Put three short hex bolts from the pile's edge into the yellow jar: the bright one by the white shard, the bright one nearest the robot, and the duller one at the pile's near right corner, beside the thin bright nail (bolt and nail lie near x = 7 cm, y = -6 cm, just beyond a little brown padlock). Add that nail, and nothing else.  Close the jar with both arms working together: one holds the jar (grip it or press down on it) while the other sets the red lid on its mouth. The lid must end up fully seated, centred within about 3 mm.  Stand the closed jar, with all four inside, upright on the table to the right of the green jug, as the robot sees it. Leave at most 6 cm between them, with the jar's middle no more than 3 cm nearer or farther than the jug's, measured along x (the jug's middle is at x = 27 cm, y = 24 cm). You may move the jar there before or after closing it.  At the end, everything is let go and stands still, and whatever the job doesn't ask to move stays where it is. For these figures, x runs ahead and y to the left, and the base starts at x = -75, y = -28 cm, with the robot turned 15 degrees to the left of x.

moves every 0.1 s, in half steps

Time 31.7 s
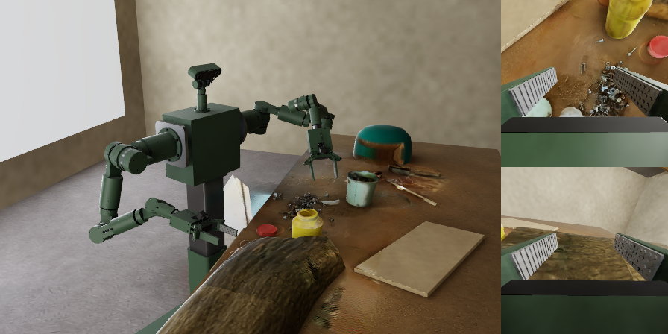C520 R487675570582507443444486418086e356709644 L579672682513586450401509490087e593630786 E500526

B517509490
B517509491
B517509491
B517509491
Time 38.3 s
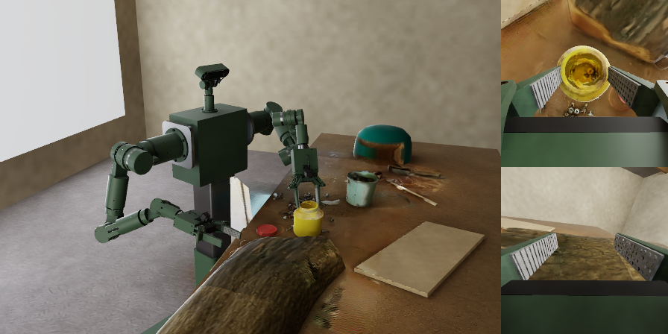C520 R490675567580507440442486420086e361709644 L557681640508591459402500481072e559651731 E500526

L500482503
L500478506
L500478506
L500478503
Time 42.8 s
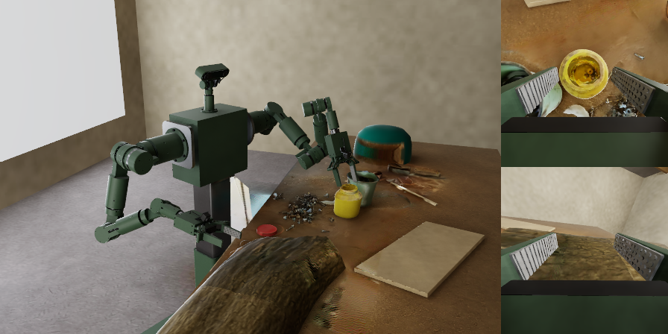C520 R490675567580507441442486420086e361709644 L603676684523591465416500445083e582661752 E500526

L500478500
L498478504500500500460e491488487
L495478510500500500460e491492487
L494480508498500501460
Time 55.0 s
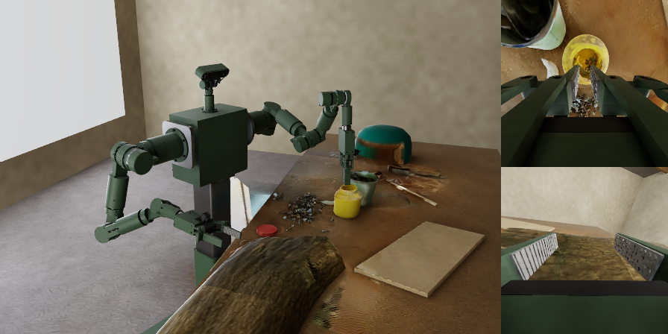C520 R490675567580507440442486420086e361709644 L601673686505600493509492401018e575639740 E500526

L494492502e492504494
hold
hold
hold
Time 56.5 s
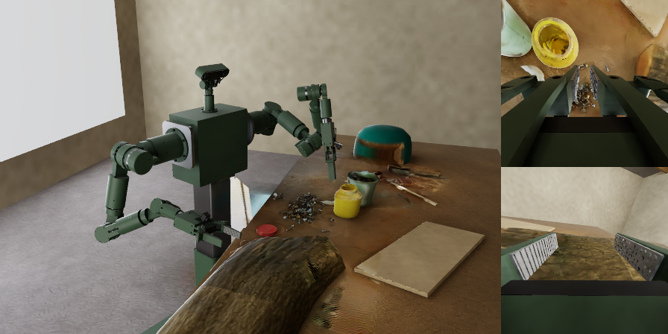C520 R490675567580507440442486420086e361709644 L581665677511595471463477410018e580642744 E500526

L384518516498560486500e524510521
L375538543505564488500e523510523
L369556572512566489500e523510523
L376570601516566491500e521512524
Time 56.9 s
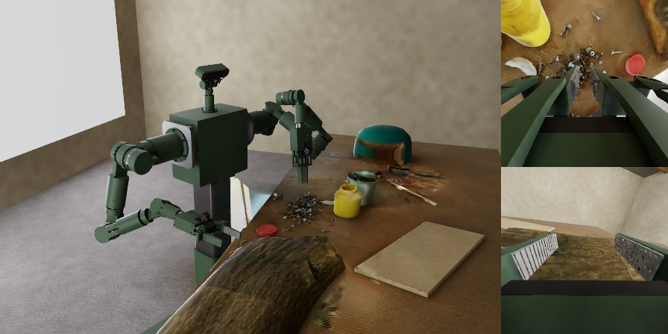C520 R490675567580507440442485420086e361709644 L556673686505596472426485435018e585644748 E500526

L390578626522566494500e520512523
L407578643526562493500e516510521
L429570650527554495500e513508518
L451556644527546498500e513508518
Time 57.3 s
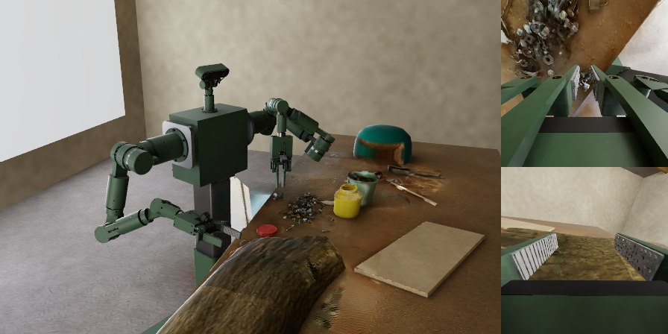C520 R490675567580507440442485420086e361709644 L535690717499599490403497476018e588647753 E500526

L468542624521536497500e510506515
L482528595516526500500e506506510
L492514555510516499500e504504507
L497504518504506499500e500498500
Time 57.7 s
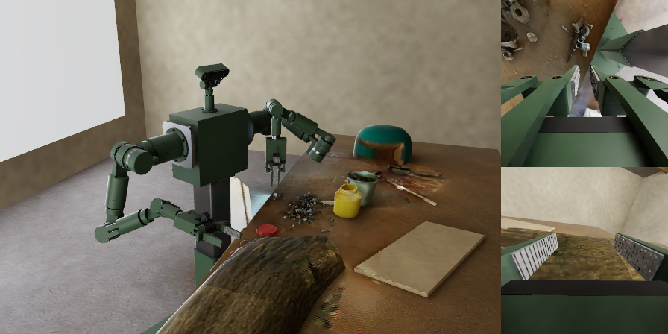C520 R490675567580507440442485420086e361709644 L530697738500600503400500497018e590648755 E500526

hold
hold
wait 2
L501506492
L501510486
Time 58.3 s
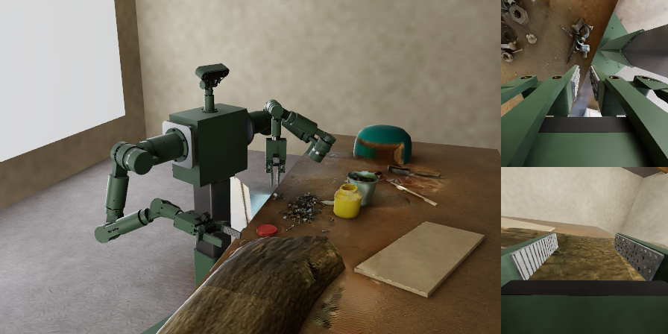C520 R490675567580507440442485420086e361709644 L530698738500600503400500497018e590649755 E500526

L499512487498500501500e474552486
L501512486e466566482
L494512487
L498512486500502500500
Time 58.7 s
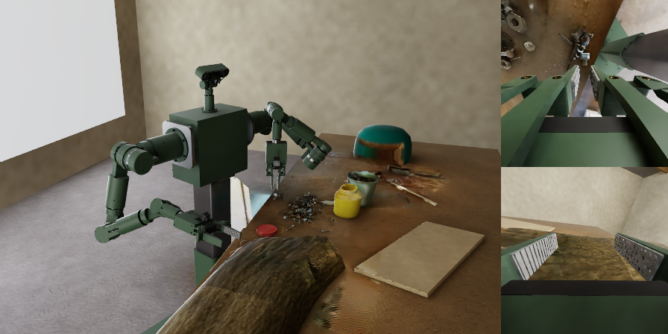C520 R490675567580507440442485420086e361709644 L530701734500600502400500497018e584659753 E500526

L501514492e468550491
L499516498e461562492
L493516501
L498514501
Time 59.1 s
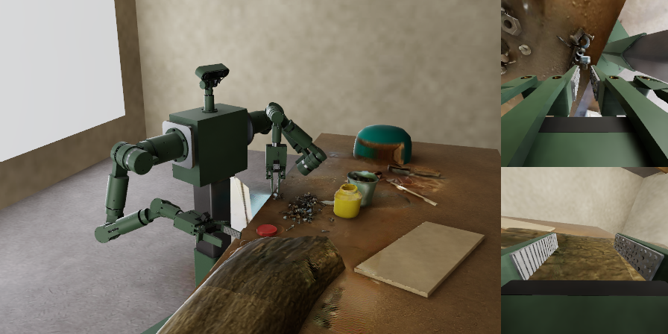C520 R490675567580507440442485420086e361709644 L530704733500600502400500498018e580667752 E500526

L498512501e480530502
L498512501e476534500
L497506500498500501482
L498500501500500500482
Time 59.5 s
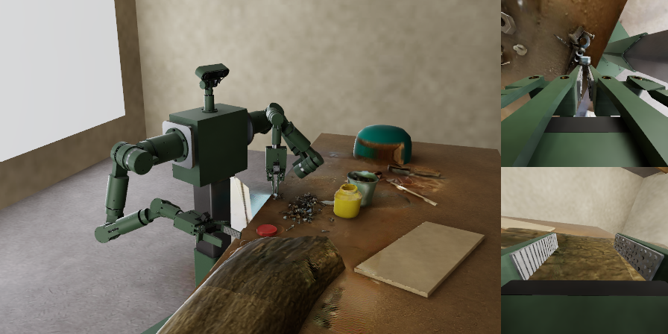C520 R490675567580507440442485420086e361709644 L530706733500600502400500498007e577672752 E500526

L500500500500500500492
L500500500500500500495
L500498500500500500495
L500498500500500500495
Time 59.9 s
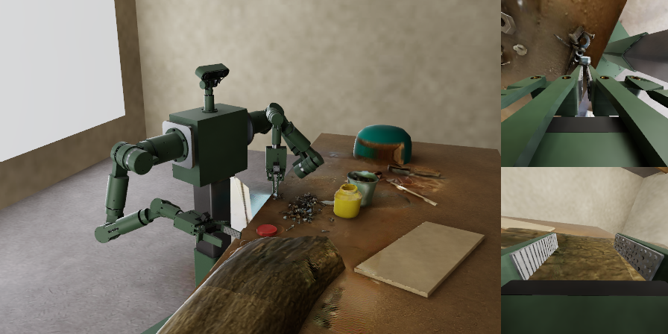C520 R490675567580507440442485420086e361709644 L530706733500600502400500498006e577672752 E500526

L500488500
L500476500
L500472500
L500470500
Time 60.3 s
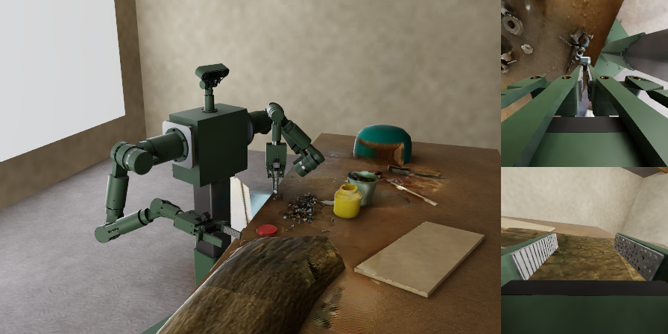C520 R490675567580507440442485420086e361709644 L530702734500600502400500498006e577668750 E500526

L503476497
L505484496
L505486496
L505484496
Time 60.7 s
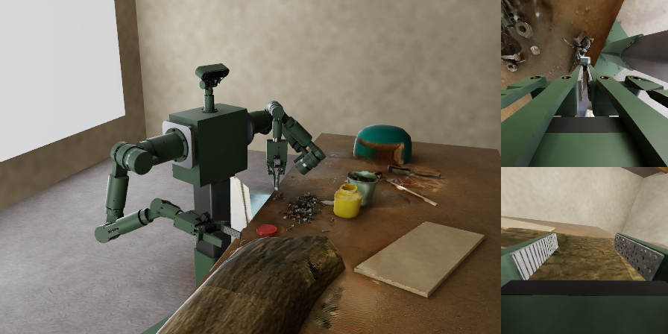C520 R490675567580507440442485420086e361709644 L531698733500600502400500498006e578665749 E500526

L503490497
hold
hold
hold
L501496492498498501495e500498500
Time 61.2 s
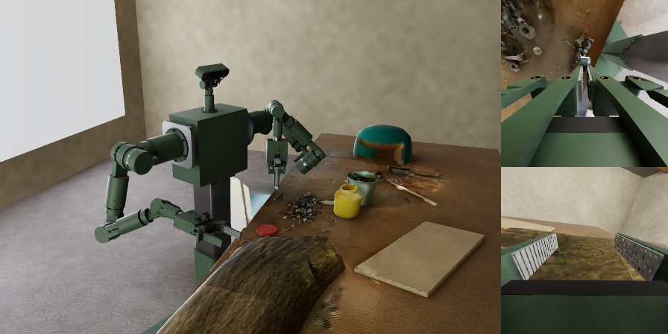C520 R490675567580507440442485420086e361709644 L531697733500600502400500497006e578663748 E500526

L505488466496490501495e500492497
L516478436491482502495e499486493
L527466410487476503495e498482491
L541456392484468503495e497478487
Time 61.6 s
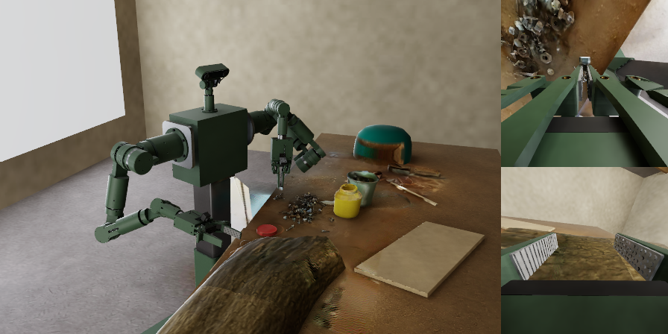C520 R490675567580507440442485420086e361709644 L535693719498600495401497485006e578661747 E500526

L560448384483462502495e495474486
L579442383483460502495e495470486
L594440391484458503495e495468486
L608442408487458503495e492468485
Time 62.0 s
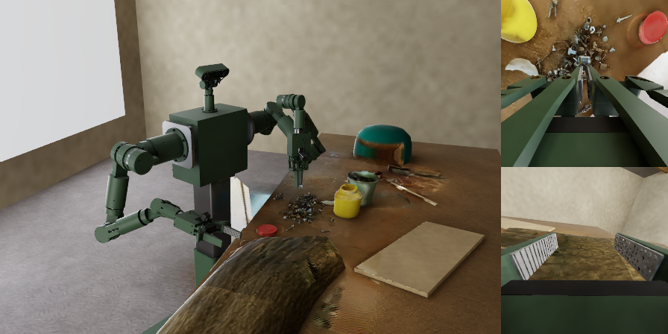C520 R490675567580507440442486420086e361709644 L555679691501598481413491452006e577654743 E500526

L618450428491458502495e491466484
L618458450497460503495e488466484
L611470472501464502495e488466484
L600482490504468502495e487468485
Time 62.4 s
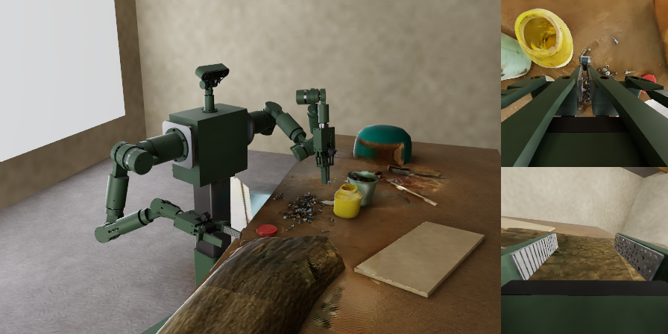C520 R490675567580507440442486420086e361709644 L579672682505598480429489431006e575648740 E500526

L587492506510474502495e488470486
L571498515511478504495e488470489
L554504519511482504495e489478491
L537506521511488504495e491482492
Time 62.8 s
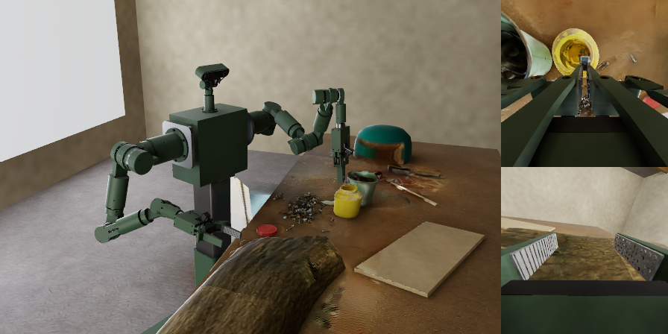C520 R490675567580507440442486420086e361709644 L596672685506599490443495418006e572642738 E500526

L524504516507492502495e492486494
L512502508504496502495e495492497
L503502503e499496498
hold
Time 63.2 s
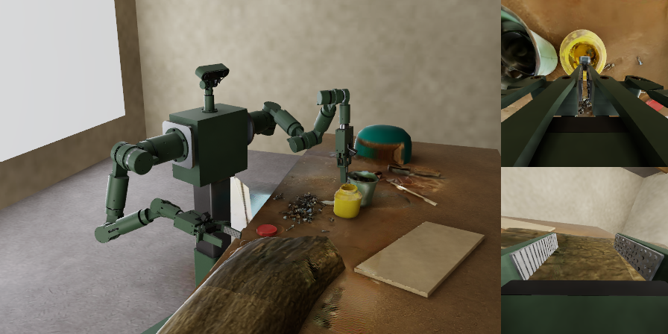C520 R490675567580507440442486420086e361709644 L599673687505600493446497416006e571641737 E500526

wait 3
L506502498
L510506494
L512508492
L512508492
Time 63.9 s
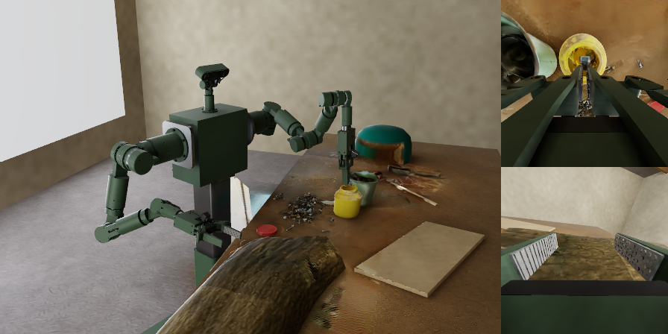C520 R490675567580507440442486420086e361709644 L601674685505600493445496416006e572641737 E500526

L507516496
L504522499
L502524499
L502524499
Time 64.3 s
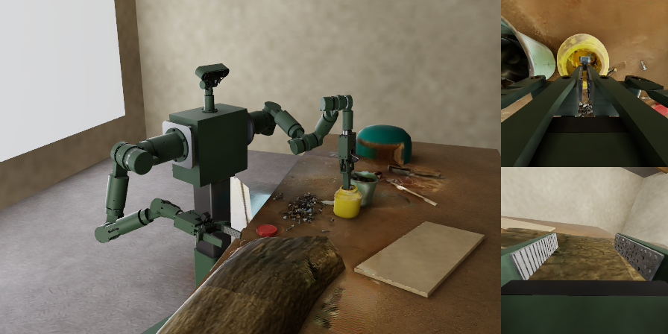C520 R490675567580507440442486420086e361709644 L602679685505600493445496416006e572644738 E500526

L502526499
L502526499
L502524499
L502524499
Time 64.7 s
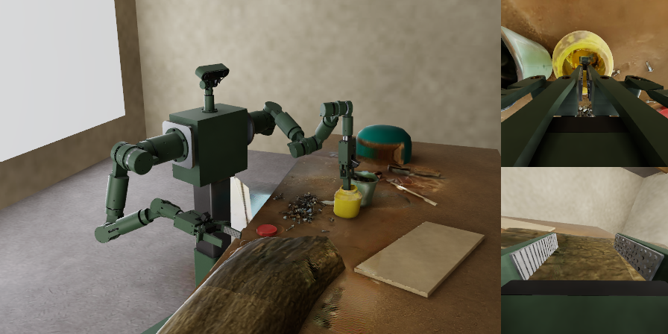C520 R490675567580507440442486420086e361709644 L602685684505600493445496416006e572648739 E500526

L503526497
L503526497
L503524497
L505524496
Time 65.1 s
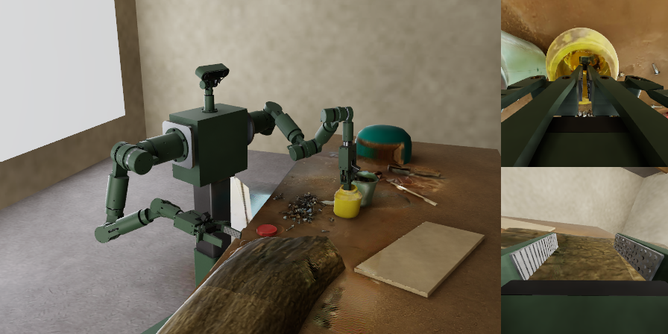C520 R490675567580507440442486420086e361709644 L603690684505600492445496416006e572651739 E500526

L503512500503500500514
L501502502503500500509
L502498499500500500507
hold
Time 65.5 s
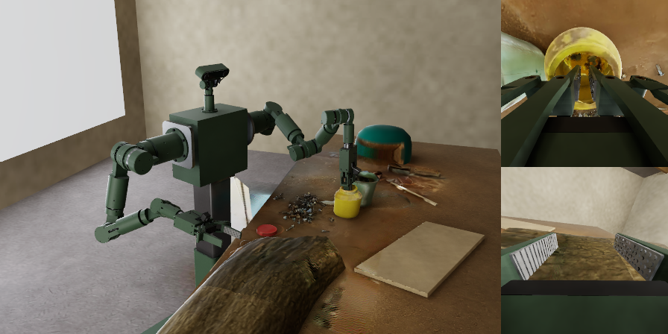C520 R490675567580507440442486420086e361709644 L603691684505600494446497416013e572652739 E500526

hold
hold
L498488501
L498478501
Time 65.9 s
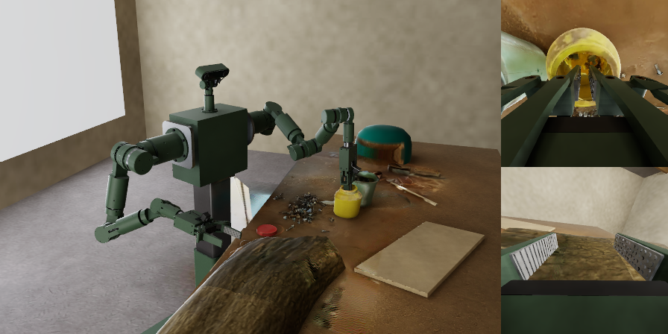C520 R490675567580507440442486420086e361709644 L603690684505600494445497416013e572651739 E500526

L500474500
L500474500
L498474501
L498474501
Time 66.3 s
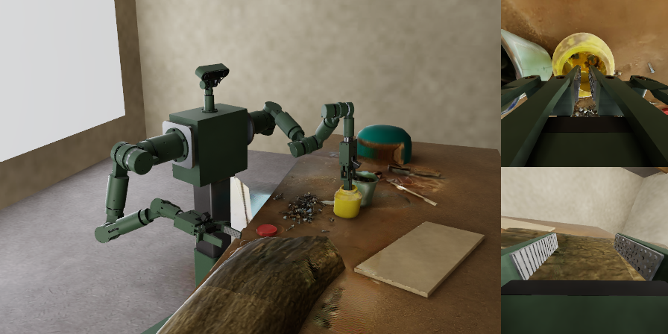C520 R490675567580507440442486420086e361709644 L603684684505600494445497416013e572646738 E500526

L500476500
L500476500
L498474501
L498474501
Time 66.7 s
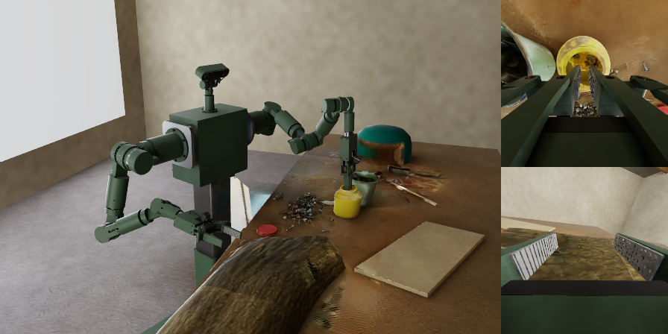C520 R490675567580507440442486420086e361709644 L603679684505600494445497416013e572642738 E500526

L500474500
L500474500
L493476501499500498509
L484480500497500497509
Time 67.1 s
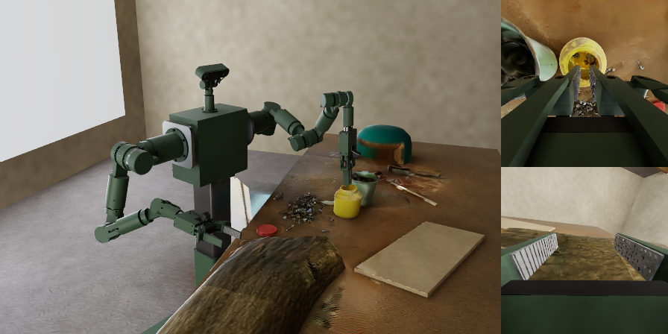C520 R490675567580507440442486420086e361709644 L601674685506600493445497416017e572639737 E500526

L483482499497500500507
L484482500497500500500
L484480500
L483482499499498498500
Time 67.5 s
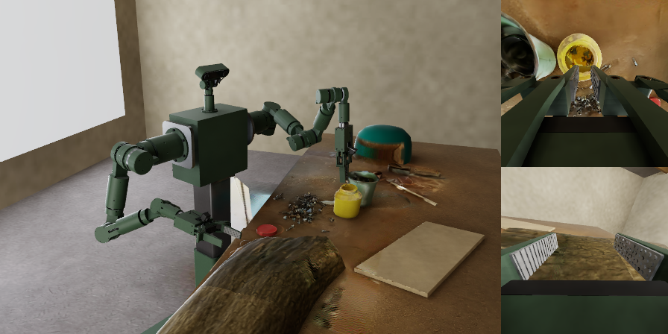C520 R490675567580507440442486420086e361709644 L598670685506599492445496416020e570638736 E500526

L492488499
hold
hold
hold
L490506495500506500500e499508498
